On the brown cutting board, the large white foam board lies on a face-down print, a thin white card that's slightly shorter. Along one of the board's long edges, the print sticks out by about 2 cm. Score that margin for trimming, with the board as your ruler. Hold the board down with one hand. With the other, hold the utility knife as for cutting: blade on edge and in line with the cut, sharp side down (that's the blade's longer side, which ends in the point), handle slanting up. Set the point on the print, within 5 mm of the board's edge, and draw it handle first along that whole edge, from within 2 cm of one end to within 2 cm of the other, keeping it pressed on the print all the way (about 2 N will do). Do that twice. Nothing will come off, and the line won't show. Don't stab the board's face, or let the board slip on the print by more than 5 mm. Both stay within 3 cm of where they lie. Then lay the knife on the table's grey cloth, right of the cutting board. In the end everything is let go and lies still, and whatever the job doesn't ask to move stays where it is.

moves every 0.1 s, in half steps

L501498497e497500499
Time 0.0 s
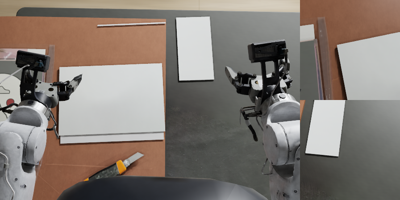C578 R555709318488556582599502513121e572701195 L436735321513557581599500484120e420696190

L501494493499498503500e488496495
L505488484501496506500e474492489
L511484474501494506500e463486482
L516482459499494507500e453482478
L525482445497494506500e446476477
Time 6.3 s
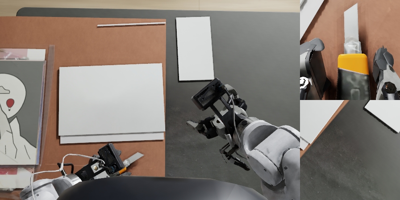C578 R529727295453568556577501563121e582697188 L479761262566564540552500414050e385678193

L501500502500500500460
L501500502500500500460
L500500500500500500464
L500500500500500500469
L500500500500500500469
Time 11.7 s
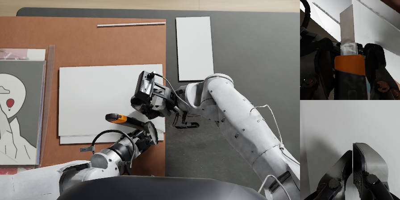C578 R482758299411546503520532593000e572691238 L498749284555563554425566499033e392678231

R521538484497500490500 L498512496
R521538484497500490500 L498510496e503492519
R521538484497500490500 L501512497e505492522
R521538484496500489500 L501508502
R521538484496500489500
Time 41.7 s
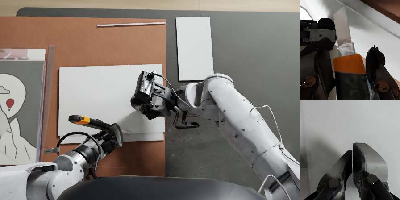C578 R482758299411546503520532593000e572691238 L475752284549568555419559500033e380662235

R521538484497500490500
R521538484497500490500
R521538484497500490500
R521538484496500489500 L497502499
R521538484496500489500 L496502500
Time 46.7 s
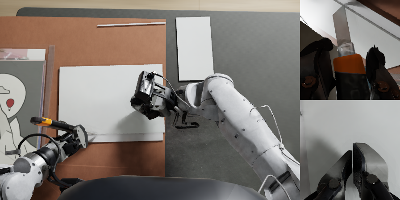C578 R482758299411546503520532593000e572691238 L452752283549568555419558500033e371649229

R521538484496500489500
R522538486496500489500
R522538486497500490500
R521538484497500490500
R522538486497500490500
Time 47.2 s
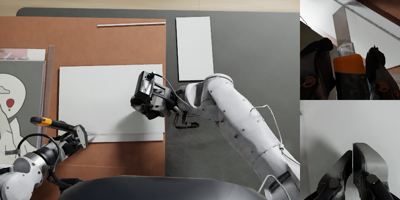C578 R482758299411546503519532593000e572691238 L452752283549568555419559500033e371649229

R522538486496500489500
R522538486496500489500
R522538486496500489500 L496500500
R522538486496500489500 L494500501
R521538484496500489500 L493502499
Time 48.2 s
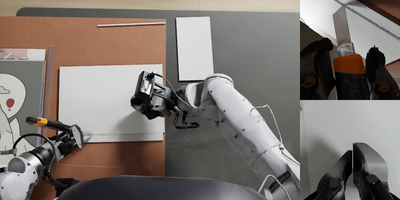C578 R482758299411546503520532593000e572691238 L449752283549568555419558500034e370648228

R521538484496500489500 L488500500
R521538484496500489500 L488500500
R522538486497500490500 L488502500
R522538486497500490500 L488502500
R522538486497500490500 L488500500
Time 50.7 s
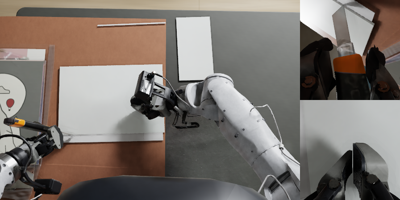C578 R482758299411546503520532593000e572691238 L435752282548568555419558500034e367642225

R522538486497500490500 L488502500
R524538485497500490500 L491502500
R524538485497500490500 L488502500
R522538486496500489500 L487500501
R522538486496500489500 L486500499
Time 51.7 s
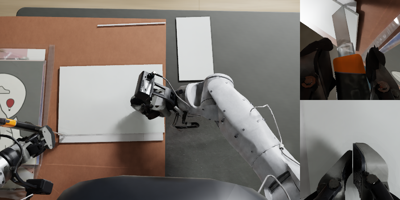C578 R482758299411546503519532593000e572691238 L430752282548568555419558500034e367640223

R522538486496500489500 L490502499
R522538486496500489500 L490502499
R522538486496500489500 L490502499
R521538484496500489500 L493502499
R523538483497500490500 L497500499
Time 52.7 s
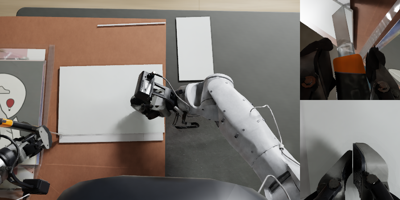C578 R482758299411546503520532593000e572691238 L428752282548568555419558500034e366639223

R524538485497500490500
R523538483497500490500 L510486497
R522538486496500489500 L516472496
R522538486496500489500 L550474500
R521538484496500489500 L579482507
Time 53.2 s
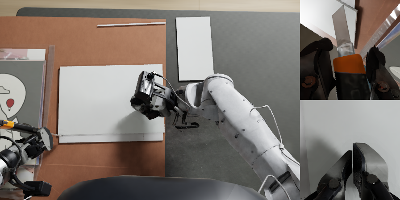C578 R482758299411546503520532593000e572691238 L431750281546570555417556498034e366638222

R521538484496500489500 L595488507502504495490
R524538485497500490500 L565490503502504495490
R524538485497500490500 L564490501502502495490
R522538486495500491500 L574492505
R522538486494500489500 L596488504501504493490
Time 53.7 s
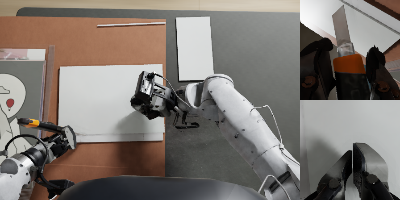C578 R482758299411546503520532593000e572691238 L446750282546570555417556498034e369644229

R522538486496500489500 L565488503502502495490
R521538484496500489500 L564488501
R521538484496500489500 L576490501
R522538486497500490500 L595488503501504493490
R522538486497500490500 L564488501502502495490
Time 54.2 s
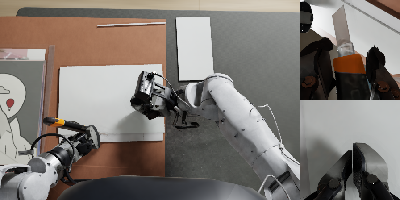C578 R482758299411546503519532593000e572691238 L461750282547569555418557499034e375650236

R522538486497500490500 L561488503
R522538486496500489500 L574490502
R522538486496500489500 L593488503501504493490
R522538486496500489500 L563490502502502495490
R521538484496500489500 L558490502
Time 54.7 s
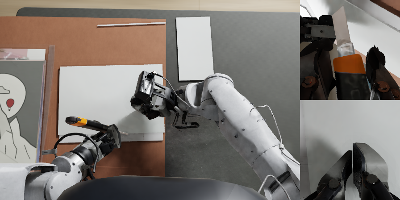C578 R482758299411546503520532593000e572691238 L474750282547569555417556499034e382657242

R521538484496500489500 L572492502
R522538486497500490500 L586488503502502495490
R522538486497500490500 L561488503
R522538486497500490500 L549492503
R522538486496500489500 L546496504
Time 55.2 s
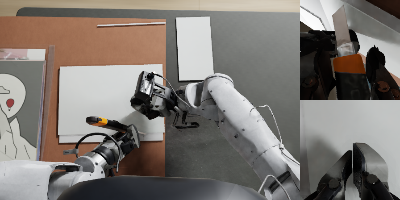C578 R482758299411546503519532593000e572691238 L487750283547569555417556499034e390663246

R522538486496500489500 L548496503
R522538486496500489500 L540496503
R521538484497500490500 L533494502
R522538486497500490500 L529492502
R522538486496500489500 L527492503
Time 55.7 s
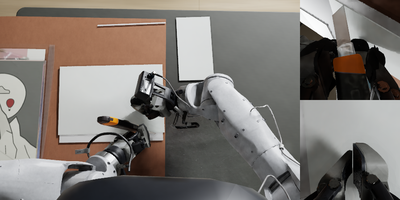C578 R482758299411546503519532593000e572691238 L493751283547569555418557499034e395667248

R522538486496500489500 L529492502
R522538486496500489500 L527492503
R521538484496500489500 L526492502
R521538484496500489500 L520492503
R522538486497500490500 L514492501
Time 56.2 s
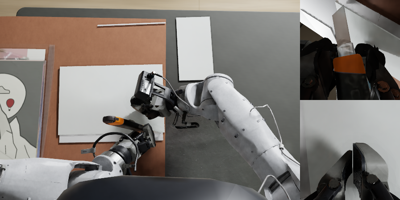C578 R482758299411546503520532593000e572691238 L496751283547569555418557499034e397668249

R522538486497500490500 L513490502
R522538486497500490500 L513490502
R522538486496500489500 L513490502
R522538486496500489500 L512490500
R522538486496500489500 L509492500
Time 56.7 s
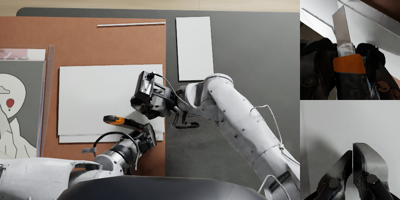C578 R482758299411546503519532593000e572691238 L497751283548569555418557499034e397668249

R522538486497500490500 L506494499
R521538484497500490500 L504496500
R522538486496500489500
R522538486496500489500
R522538486496500489500
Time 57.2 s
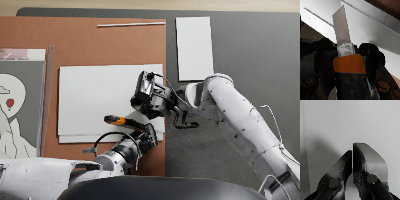C578 R482758299411546503519532593000e572691238 L497750283548568555418558500034e398668249

R521538484496500489500 L502502499
R521538484496500489500 L502504499
R522538486497500490500 L499506498
R522538486497500490500 L498508501
R522538486497500490500 L498508501
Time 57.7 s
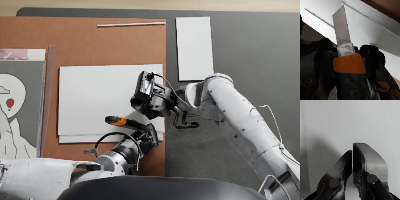C578 R482758299411546503519532593000e572691238 L498751283548568555419558500034e398669249

R522538486494500489500 L497508499
R522538486494500489500 L496508500
R522538486496500489500 L496508502
R521538484497500490500 L497506499
R521538484497500490500 L499504498
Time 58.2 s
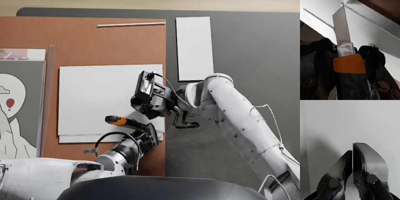C578 R482758299411546503519532593000e572691238 L498751284548568555419558500034e398669249

R522538486496500489500 L499504498
R522538486496500489500 L497504499
R521538484496500489500 L497504499
R521538484497500490500
R522538486497500490500
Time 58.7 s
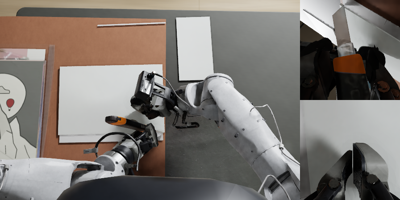C578 R482758299411546503519532593000e572691238 L498752283548568555419558500034e398669249

R522538486497500490500
R522538486496500489500 L498502501
R522538486496500489500 L496504502
R521538484496500489500 L495504503
R521538484496500489500 L490502503
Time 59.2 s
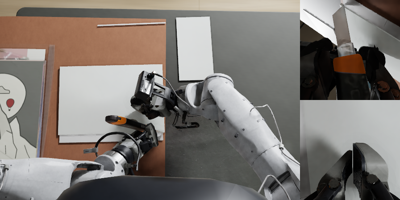C578 R482758299411546503519532593000e572691238 L498752284549568555419559500034e398669249

R522538486497500490500 L488502502
R522538486497500490500 L485502501
R522538486497500490500 L485502501
R522538486496500489500 L485502501
R522538486496500489500 L482502501
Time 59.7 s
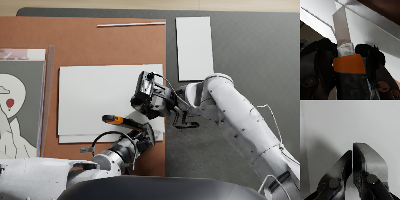C578 R482758299411546503519532593000e572691238 L496752284549568555419559500034e397668249

R522538486496500489500 L482502501
R521538484496500489500 L484502500
R521538484496500489500 L484502500
R522538486497500490500 L484502500
R522538486497500490500 L484502500
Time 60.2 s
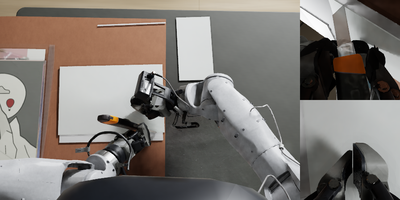C578 R482758299411546503519532593000e572691238 L493752284549568555419559500034e395667248

R522538486497500490500 L484504500
R522538486496500489500 L484504500
R522538486494500489500 L484502500
R522538486496500489500 L481502499
R522538486497500490500 L484502500
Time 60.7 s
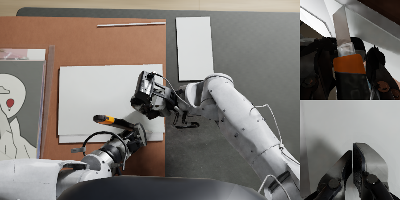C578 R482758299411546502519532593000e572691238 L490752284549568555419559500034e393666247

R521538484497500490500 L484502500
R522538486496500489500 L484502500
R522538486496500489500 L484504500
R522538486496500489500 L484504500
R521538484497500490500 L481502499
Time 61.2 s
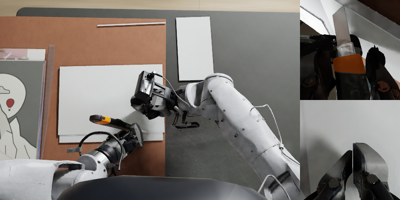C578 R482758299411546502519532593000e572691238 L488752284549567555419559500034e391664247

R521538484497500490500 L481502499
R522538486496500489500 L484502500
R522538486496500489500 L484502500
R521538484496500489500 L484502500
R521538484496500489500 L484502500
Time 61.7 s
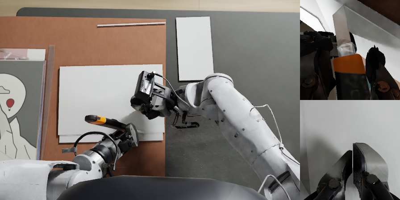C578 R482758299411546502519532593000e572691238 L485752284549568555419559500034e389663246

R522538486497500490500 L484502500
R522538486497500490500 L484504500
R522538486497500490500 L484504500
R522538486496500489500 L481502499
R522538486496500489500 L481502499
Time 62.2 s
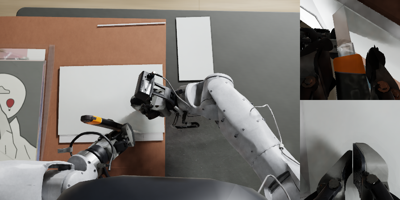C578 R482758299411546502519532593000e572691238 L482752284549567555419559500034e387662245

R522538486496500489500 L484502500
R521538484496500489500 L484502500
R521538484496500489500 L484502500
R522538486497500490500 L484504500
R522538486497500490500 L484502500
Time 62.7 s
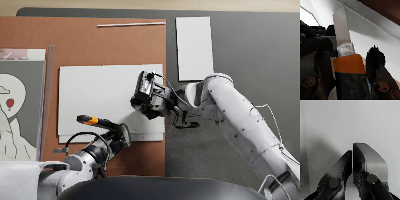C578 R482758299411546502519532593000e572691238 L480752284549567555419559500034e386661244

R522538486497500490500 L481502499
R522538486496500489500 L481502499
R522538486494502489500 L484504500
R522538486496500489500 L484504500
R523538483497500490500 L482502501
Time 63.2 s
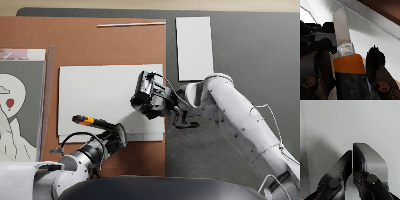C578 R482758299411546503519532593000e572691238 L477752284549567555419559500034e384659243

R523538483497500490500 L481502499
R521538484497500490500 L481502499
R521538484496500489500 L484504500
R521538484496500489500 L487504501
R522538486497500490500 L488502500
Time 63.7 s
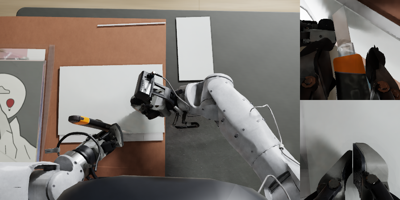C578 R482758299411546503519532593000e572691238 L475752284549567555419559500034e383658242

R524538485497500490500 L491502500
R524538485496500489500 L493502499
R521538484494500489500 L493502499
R521538484495500491500 L493502499
R524538485497500490500 L496502500
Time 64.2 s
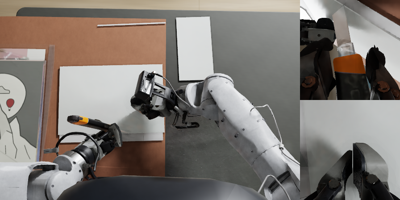C578 R482758299411546503519532593000e572691238 L474752284549568555419558500034e383658242

R521538484496500489500 L497502499
R521538484496500489500
R521538484496500489500
R521538484497500490500
R522538486497500490500 L496502500
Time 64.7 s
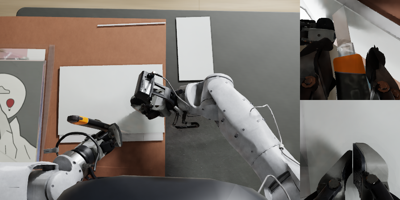C578 R482758299411546503519532593000e572691238 L474752284549568555419558500034e382658242

R524538485497500490500 L496502500
R521538484496500489500 L491502500
R521538484496500489500 L488502500
R522538486497500490500 L487502501
R524538485497500490500 L488502500
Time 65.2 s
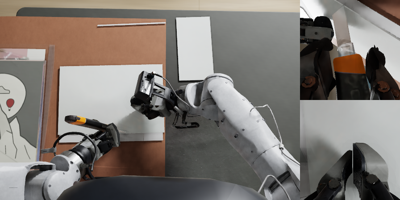C578 R482758299411546503519532593000e572691238 L473752284549568555419558500034e382657242

R524538485494500489500 L487502501
R521538484494500489500 L486502499
R522538486496500489500 L486502499
R522538486497500490500 L487502501
R521538484497500490500 L488502500
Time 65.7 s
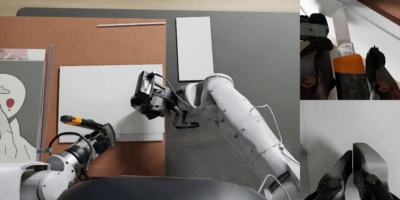C578 R482758299411546503519532593000e572691238 L470752284549568555419558500034e380656241

R521538484496500489500 L487502501
R522538486496500489500 L486502499
R522538486497500490500 L486502499
R522538486497500490500 L487502501
R522538486496500489500 L488502500
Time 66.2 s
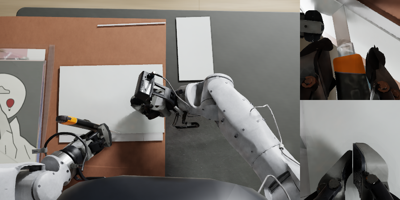C578 R482758299411546503519532593000e572691238 L467752283549568555419558500034e379654239

R522538486496500489500 L488502500
R522538486496500489500 L487502501
R521538484496500489500 L486502499
R521538484497500490500 L486502499
R524538485497500490500 L488502500
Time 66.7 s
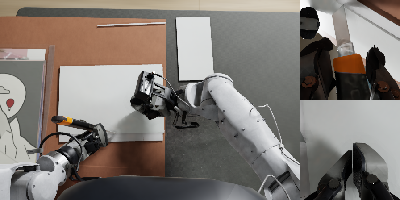C578 R482758299411546503519532593000e572691238 L464752283549568555419558500034e377653238

R524538485497500490500 L488502500
R522538486494500489500 L487502501
R522538486494500489500 L487502501
R523538483496500489500 L487502501
R523538483497500490500 L487502501
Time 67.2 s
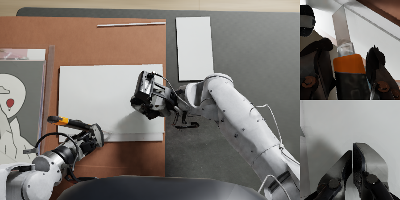C578 R482758299411546503519532593000e572691238 L462752283549568555419558500034e376652237

R521538484497500490500 L487502501
R524538485497500490500 L487502501
R524538485496500489500 L487502501
R522538486496500489500 L487502501
R521538484496500489500 L487502501
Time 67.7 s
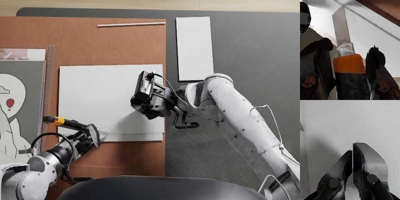C578 R482758299411546503520532593000e572691238 L459752283549568555419558500034e375651236

R523538483497500490500 L487502501
R524538485497500490500 L487502501
R522538486494500489500 L487502501
R521538484494500489500 L487502501
R523538483496500489500 L487502501
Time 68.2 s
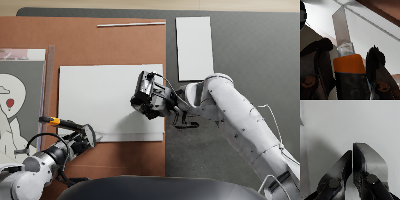C578 R482758299411546503520532593000e572691238 L457752283549568555419558500034e374650235

R523538483497500490500 L487502501
R523538483497500490500 L487502501
R524538485497500490500 L487502501
R522538486496500489500 L488502502
R521538484496500489500 L486502503
